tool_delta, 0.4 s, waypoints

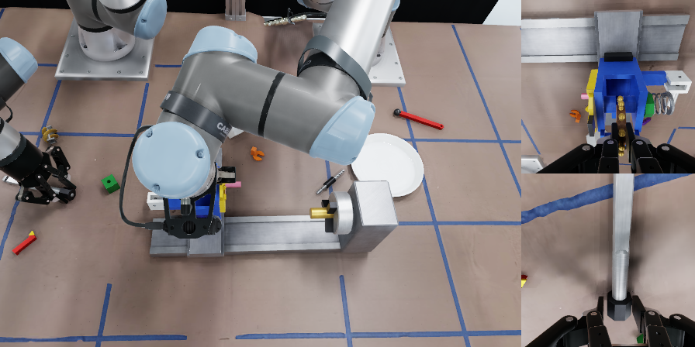R -400 771 372, 31 95 -8, 25 0 97, 36. L -77 601 326, -1 91 42, -100 0 -3, 10. Camera 792, 5 87 49, 100 -5 0

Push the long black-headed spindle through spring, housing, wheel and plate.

R499501499500499500464 L502500505499500500490
